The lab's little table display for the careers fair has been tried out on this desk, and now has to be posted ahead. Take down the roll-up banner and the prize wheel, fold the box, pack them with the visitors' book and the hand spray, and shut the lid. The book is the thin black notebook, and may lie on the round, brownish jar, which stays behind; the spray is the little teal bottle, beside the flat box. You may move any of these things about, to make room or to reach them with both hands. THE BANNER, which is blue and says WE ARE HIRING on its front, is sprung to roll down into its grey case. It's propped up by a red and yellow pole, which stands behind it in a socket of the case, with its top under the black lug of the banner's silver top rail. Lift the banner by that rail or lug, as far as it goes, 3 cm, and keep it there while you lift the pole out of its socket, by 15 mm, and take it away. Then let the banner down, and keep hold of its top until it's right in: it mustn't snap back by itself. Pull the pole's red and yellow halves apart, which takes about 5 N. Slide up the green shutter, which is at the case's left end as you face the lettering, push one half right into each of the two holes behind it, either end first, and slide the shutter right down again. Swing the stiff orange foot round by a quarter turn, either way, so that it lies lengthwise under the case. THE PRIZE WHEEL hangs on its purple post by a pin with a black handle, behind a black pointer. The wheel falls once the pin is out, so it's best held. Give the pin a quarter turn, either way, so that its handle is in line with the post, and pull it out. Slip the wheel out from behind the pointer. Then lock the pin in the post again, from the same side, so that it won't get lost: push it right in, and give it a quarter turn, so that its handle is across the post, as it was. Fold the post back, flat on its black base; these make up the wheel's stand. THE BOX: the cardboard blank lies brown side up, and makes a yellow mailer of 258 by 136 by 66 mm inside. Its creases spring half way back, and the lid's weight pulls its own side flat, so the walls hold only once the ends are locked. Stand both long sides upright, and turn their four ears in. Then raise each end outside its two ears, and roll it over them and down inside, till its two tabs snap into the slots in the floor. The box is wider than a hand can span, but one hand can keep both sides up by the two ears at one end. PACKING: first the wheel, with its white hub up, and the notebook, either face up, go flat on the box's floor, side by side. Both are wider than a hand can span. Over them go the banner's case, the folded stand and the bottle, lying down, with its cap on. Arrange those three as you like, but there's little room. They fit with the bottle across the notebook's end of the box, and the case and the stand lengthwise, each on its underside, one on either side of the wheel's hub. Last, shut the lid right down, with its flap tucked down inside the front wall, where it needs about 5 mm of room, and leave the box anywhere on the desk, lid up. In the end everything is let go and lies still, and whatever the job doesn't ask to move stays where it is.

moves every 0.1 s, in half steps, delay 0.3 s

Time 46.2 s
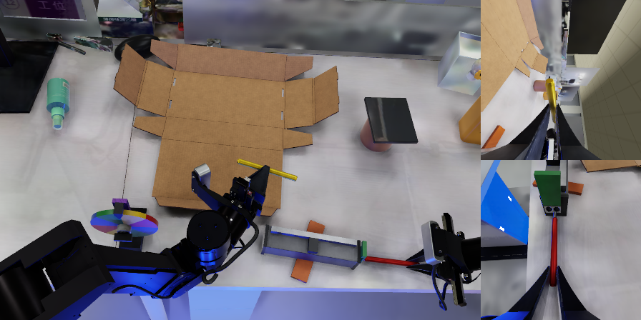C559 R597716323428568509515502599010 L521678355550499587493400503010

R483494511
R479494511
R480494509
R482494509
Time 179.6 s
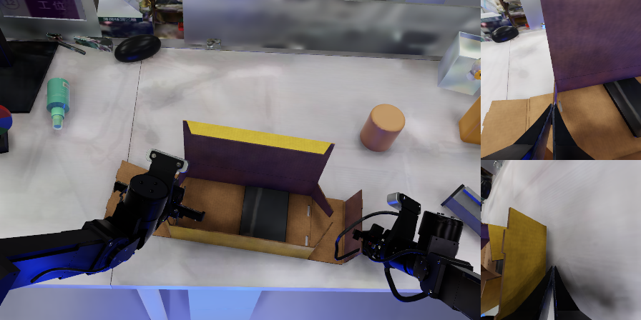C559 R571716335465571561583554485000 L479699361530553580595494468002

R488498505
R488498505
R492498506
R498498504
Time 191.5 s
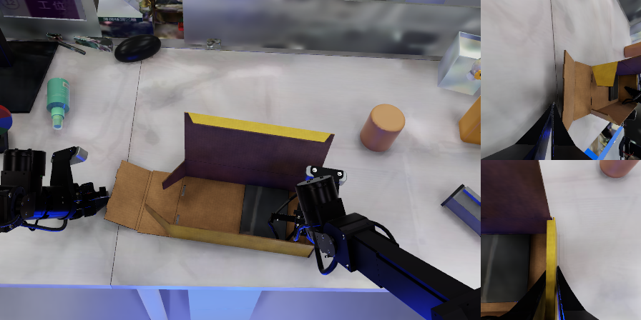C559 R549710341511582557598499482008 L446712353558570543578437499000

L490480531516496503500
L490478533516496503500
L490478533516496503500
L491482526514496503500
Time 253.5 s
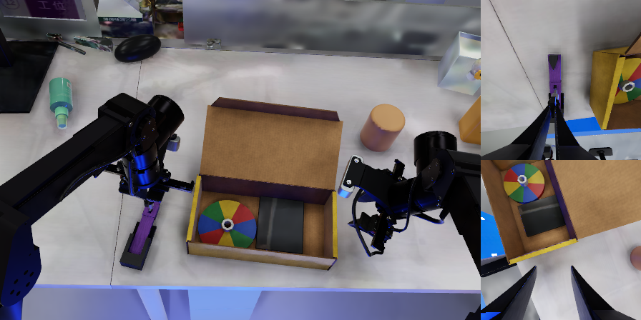C559 R570693339456587524545499589051 L467699349502600502599499484007

R562502497498508500506
R578504496498512500500
R552504495498508500500
R550502495498506500500
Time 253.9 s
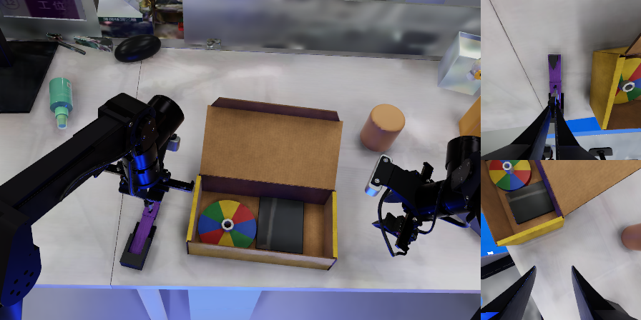C559 R581693340459587527551498586054 L467699349502600502599499484007

R560502497498508500500
R578502496498512500500
R552504493496508500500
R550502495496506500506
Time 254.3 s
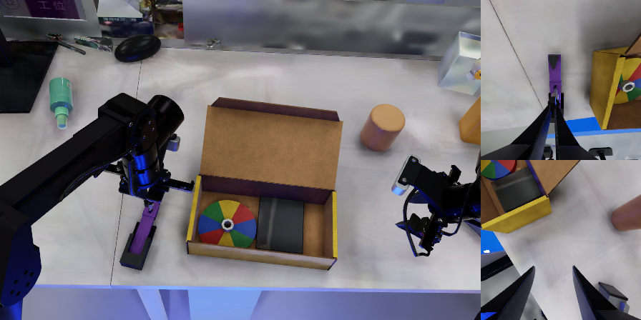C559 R593693340461587530557498582056 L467699349502600502599499484007

R560502495498508500506
R578504494498512500500
R552502493498508500500
R548502496498506500500
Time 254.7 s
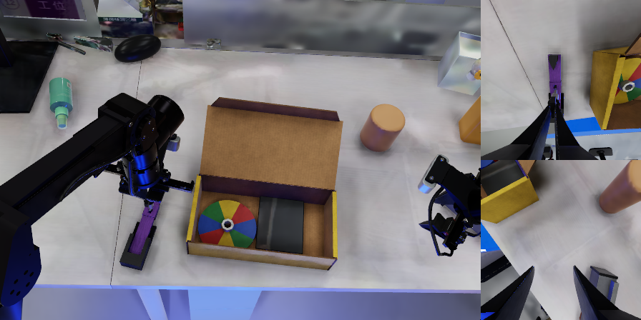C559 R605694340463588532563498578060 L467699349502600502599499484007

R558502495496508500500
R576504494496512500500
R552504491496508500500
R550504493498508500505
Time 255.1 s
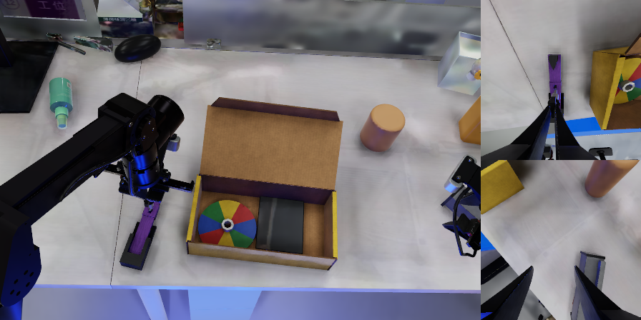C559 R617694340466588534568497574062 L467699349502600502599499484007

R558502495496508500505
R566504495496510500500
R554504489496510502500
R538510490496506500500
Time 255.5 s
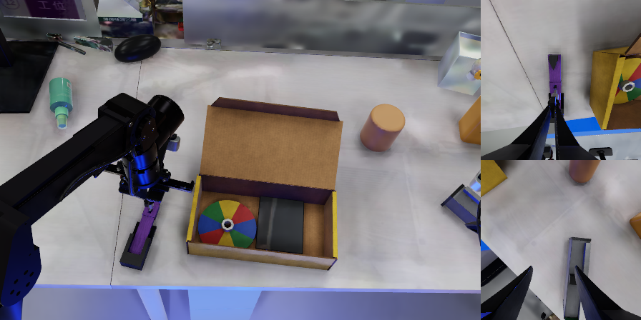C559 R629694340469588536573497569064 L467699349502600502599499484007

R530512492498504500500
R524514495498504500500
R522512495
R520510495
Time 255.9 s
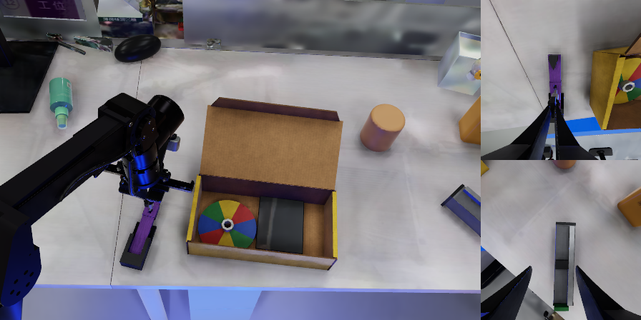C559 R639695340471588538577497564066 L467699349502600502599499484007

R516508495498502500500
R514508495
R514508495
R514510493496502500500
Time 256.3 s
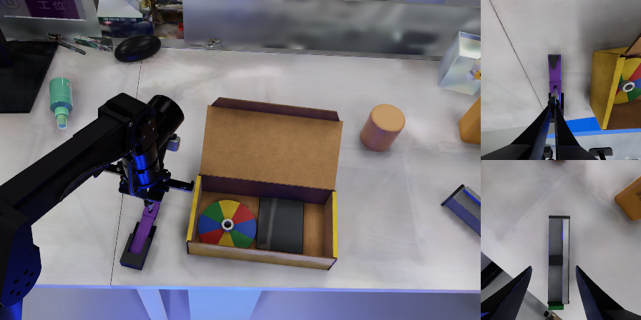C559 R642697340472588538578497563066 L467699349502600502599499484007

R508506492
R504504492
R502502492
R502502492
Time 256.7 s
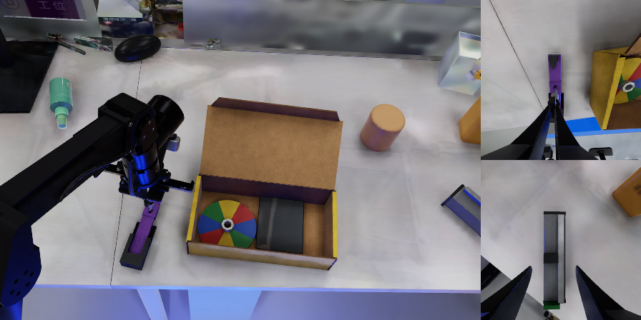C559 R645698340473588539579497562066 L467699349502600502599499484007

R502502492
R502504492
R500504494
hold
hold
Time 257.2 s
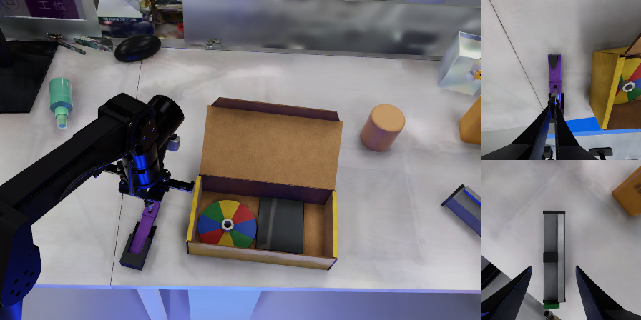C559 R645698339473588538579498562066 L467699349502600502599499484007

hold
L498506500
L496512498
L498510498
hold
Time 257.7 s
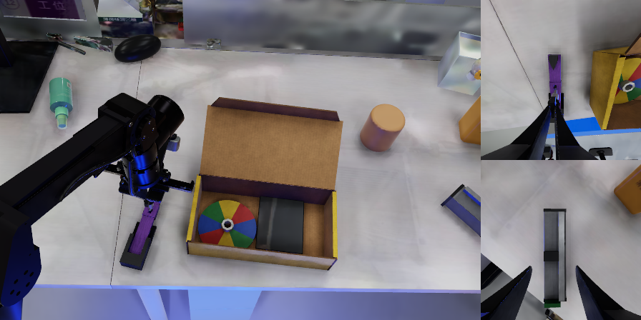C559 R645698339473589538579498562066 L467699349502600502599499484007

hold
hold
L500502502
L500506502
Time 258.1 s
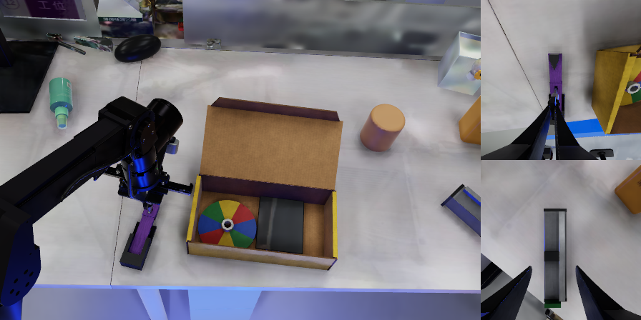C559 R645699339473589537579498562066 L466701348501600502599499485007

L500510500
L500512498
L500512498
L500514498
L500516500
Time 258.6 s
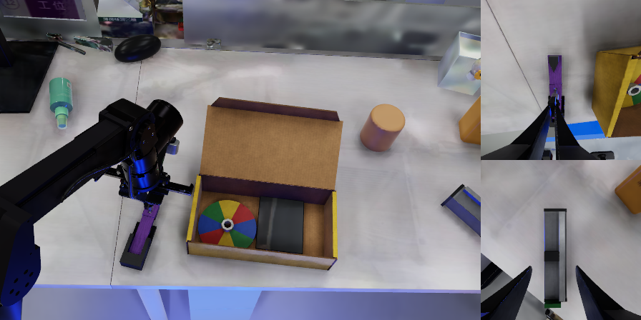C559 R645699339473589537579498562066 L467702349502600503599499485007

L500518500
L500512498
L500508498
L500504500
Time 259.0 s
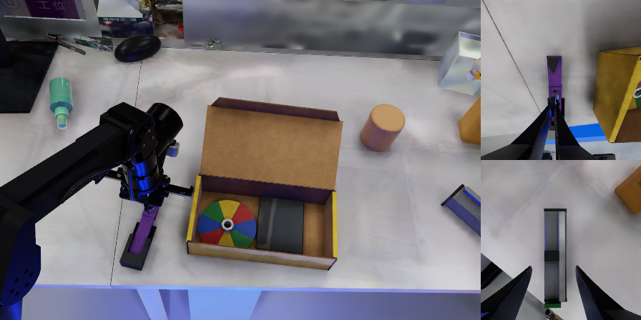C559 R645699339473589537579498562066 L467704349502600503599499485007

L500504498
L500504498
L500504498
L500504500
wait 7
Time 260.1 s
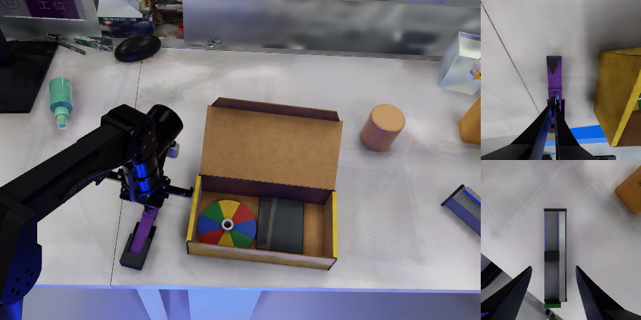C559 R645699339473589537579498562066 L467705349502600503599499485007

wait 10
L500500498500546502494
L500500498500592502494
L500500498500620504494
L498500498500628504495
L498500500500630504495
